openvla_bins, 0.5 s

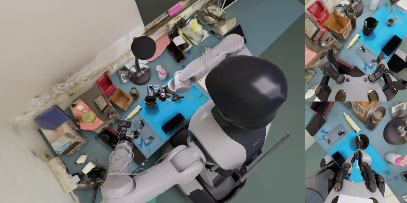R 29 -26 1137, -51 31 80, -6 -94 33, 9. L -129 142 1091, 10 -59 80, 99 11 -4, 120. Camera 1296, -1 -27 -96

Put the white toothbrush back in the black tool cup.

100 100 98 109 79 169 0 128 128 128 128 128 128 255
